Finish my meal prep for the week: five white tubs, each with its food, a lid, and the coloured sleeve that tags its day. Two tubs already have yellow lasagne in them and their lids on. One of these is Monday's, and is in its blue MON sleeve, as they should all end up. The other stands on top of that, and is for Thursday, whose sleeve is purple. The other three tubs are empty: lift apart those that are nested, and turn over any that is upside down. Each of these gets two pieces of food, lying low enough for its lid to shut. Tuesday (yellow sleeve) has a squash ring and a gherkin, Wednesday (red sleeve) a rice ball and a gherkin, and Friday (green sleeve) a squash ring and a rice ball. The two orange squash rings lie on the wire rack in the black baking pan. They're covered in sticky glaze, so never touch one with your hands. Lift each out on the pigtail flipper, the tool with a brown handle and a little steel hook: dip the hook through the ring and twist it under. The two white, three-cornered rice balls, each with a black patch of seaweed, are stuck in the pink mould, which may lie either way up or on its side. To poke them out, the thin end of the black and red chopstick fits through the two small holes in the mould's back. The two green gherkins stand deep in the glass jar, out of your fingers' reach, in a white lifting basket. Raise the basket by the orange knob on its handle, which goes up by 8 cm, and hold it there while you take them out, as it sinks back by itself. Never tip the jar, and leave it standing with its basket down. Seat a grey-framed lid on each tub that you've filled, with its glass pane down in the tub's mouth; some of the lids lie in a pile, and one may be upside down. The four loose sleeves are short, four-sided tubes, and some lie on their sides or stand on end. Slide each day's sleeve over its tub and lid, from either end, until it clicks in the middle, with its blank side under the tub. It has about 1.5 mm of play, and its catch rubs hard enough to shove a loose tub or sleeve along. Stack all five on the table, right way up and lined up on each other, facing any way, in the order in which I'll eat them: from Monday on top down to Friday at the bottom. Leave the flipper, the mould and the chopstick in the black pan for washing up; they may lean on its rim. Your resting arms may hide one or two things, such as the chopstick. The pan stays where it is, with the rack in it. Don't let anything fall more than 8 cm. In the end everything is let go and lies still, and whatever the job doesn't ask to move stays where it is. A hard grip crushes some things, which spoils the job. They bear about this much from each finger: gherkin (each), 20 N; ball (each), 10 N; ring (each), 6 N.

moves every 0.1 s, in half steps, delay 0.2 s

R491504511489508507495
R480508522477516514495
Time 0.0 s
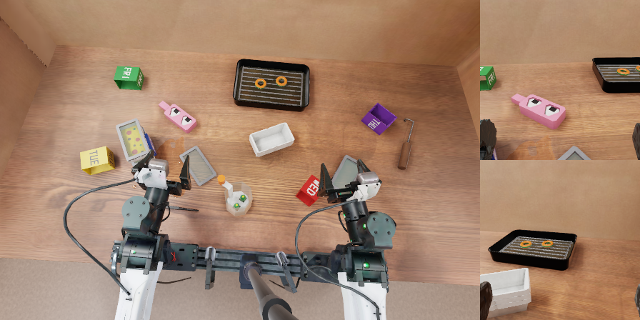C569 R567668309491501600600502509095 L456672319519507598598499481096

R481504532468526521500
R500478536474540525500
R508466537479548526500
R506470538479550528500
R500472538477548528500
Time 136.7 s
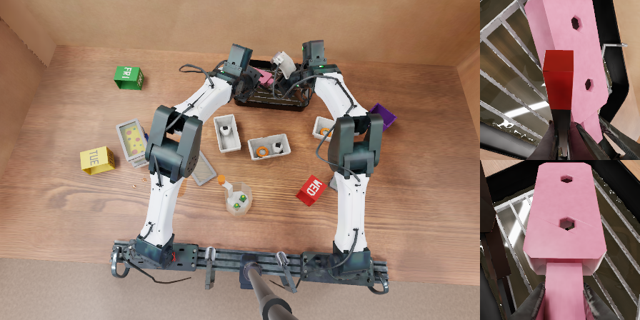C569 R533701395446572543562499579022 L519696392546573551550431553008

R500494500 L494552497490500501493
R500494500 L493548495490500501493
R500494500 L493544495492500501493
R500494500 L493544495492500501493
R500496500 L491546495490500501493
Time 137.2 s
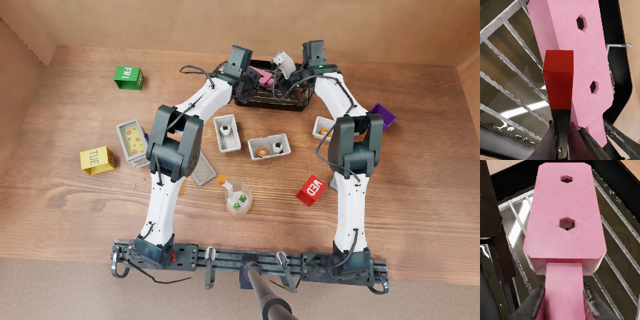C569 R533701395446572543562499579022 L519697393546573551550432553008

R500496500 L491544493490500501493
R500496500 L493534493492500501493
R500496500 L497516494
R500496500
R500496500 L502496500
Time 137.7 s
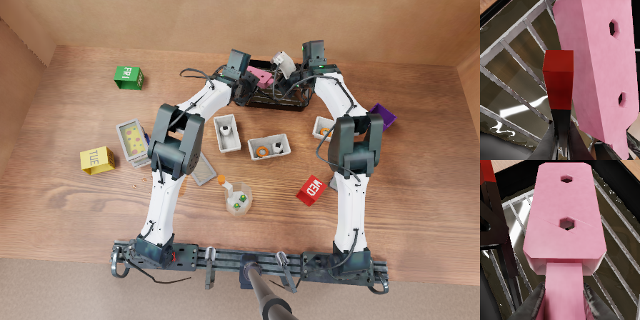C569 R533701395446572543562499579022 L518703392545575548550434556008

R500496502 L502496500
R500496502 L500496500
R500496502
R500496502 L500496500
R500496502 L500496500
R500496502 L500496500
R500496502 L500496500
R500496502 L500494502
R500496502 L502494502
R500496502500500500516 L502494502502500500518
R500496502500500500516 L500494502502500500518
R500496502502500500513 L500494502502498500513
R500494504 L500496502
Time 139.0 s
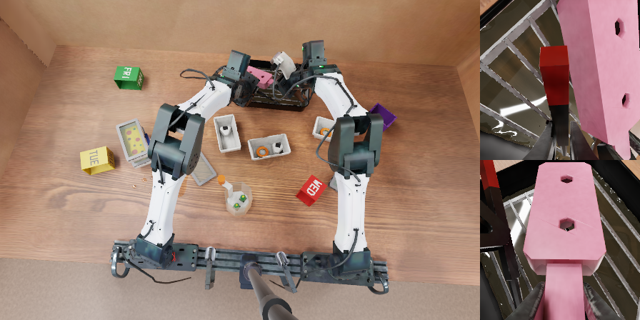C569 R533701395446573542562500579036 L518703392545575548550434556024

R500494504 L500496500
R500496504 L498496500
R502484504 L496486500
R506474503 L494474499
R512458497 L489456495
R515448490 L487438491
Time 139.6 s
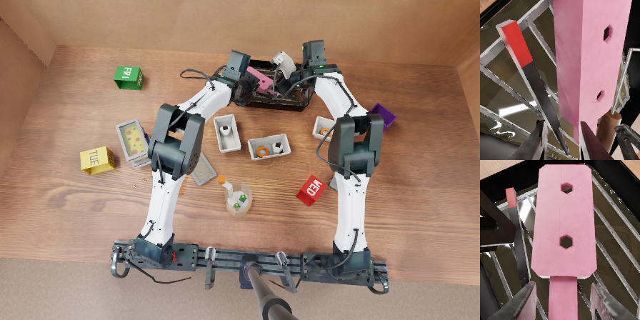C569 R533699395446572543562499579036 L518703392545575548549434557024

R511460493 L482412480508510503500
R504474498 L477394470513518507500
R498496498 L474404458517532510530
R498508496 L475426450520542514530
R498510496 L478452442518550516514
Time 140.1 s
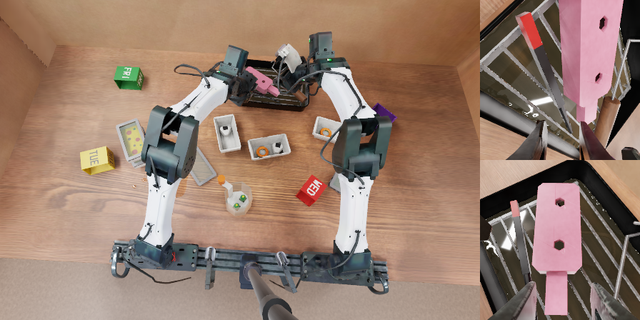C569 R536692395446571545562497578036 L514693387545577545555436554040

R498508496 L480466438516554519500
R498508498 L481466436518556516500
R498508498 L481460436521556514500
R498510498 L481454436523556512500
R498510498 L481454436525558510500
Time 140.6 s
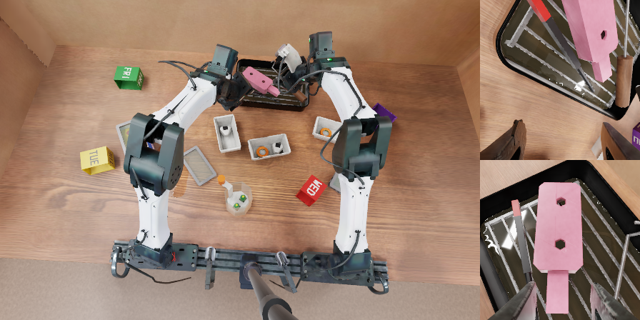C569 R536691395446572545562498578036 L509690375548580536574441532053

R498510498 L481458436525558508500
R498510498 L481462434525558508500
R498510498 L481462434525558506500
R498510498 L481462432526558503500
R498510498 L481460432528558501500
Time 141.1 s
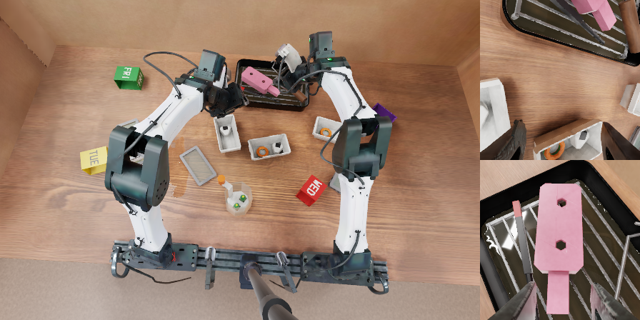C569 R536691394446572544562498579036 L503685362553580528583444502053

R500510498 L483462431528558501500
R500510498 L483462431530558499500
R500510500 L485462431532556497500
R500510498 L483464429534556495500
R500508498 L483464429534556495500
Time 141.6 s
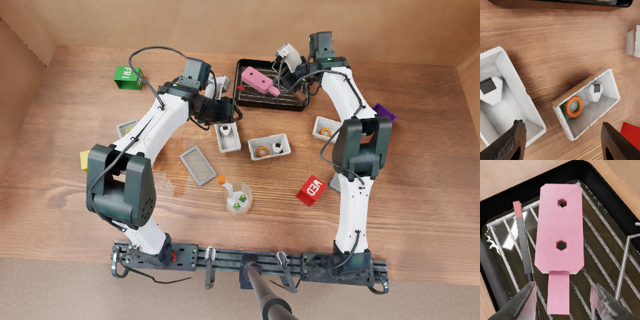C569 R536691394446571544562498579036 L498680349560577521579448469053

R500510498 L483464427533556493500
R500508498 L485464429535554490500
R500508498 L485464429537554488500
R500508498 L485464429539552488500
R500508500 L485466429541552486500
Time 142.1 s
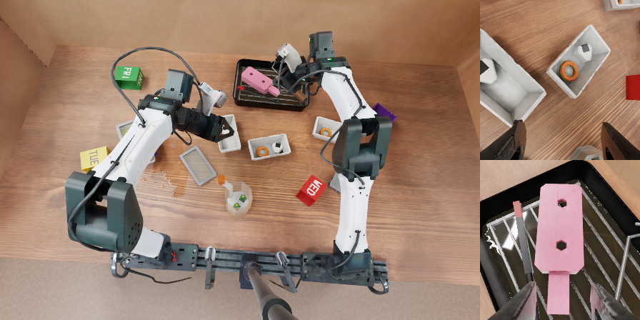C569 R536691394446571544562498579036 L492676336567573515565454439053

R500508498 L487466427541550486500
R500508500 L487466427543548484500
R500504498 L487464429545548483500
L487464431546546481500
L487466433546544481500
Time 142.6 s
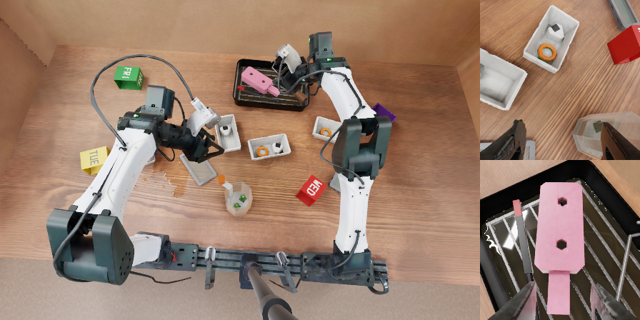C569 R536692394446572544562498579036 L487672322574566512544466417053

L495472452537534484500
L498474458537532484500
L498476458533528485500
L496478456531526485500
L501476468527522487500
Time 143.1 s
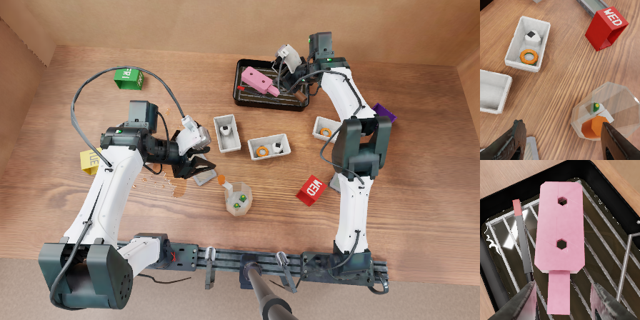C569 R536692394446572544562498579036 L483669312580560510526481405053

L505484473525518487500
L506490475521516488500
L506492475517514488500
L506492477515512488500
L508492475515512488500
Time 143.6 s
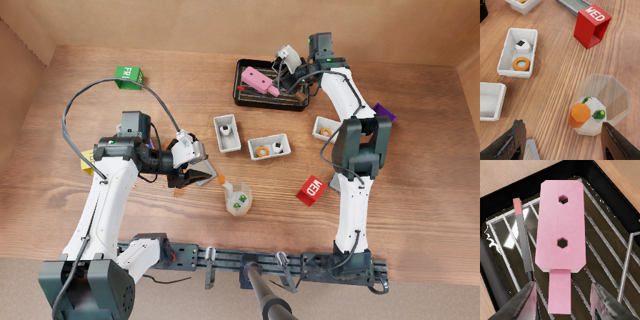C569 R536693394446572544562499579036 L482668308582556511517493402053

L508492475515510488500
L506492479511510489500
L507490485507508489500
L507490491505506491500
L507490493503504492500
